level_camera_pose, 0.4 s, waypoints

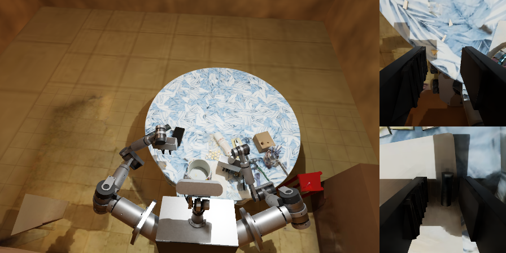R 244 1338 442, 0 100 0, 94 0 -33, 33. L -153 1183 509, 1 100 -1, 99 -1 -10, 35. Camera 1351, -1 86 51, 100 1 0
R561834361500600500594500467033 L462796377501600499599499490035

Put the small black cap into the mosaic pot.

R560834361500600501595501467005 L462796377501600499600499490034
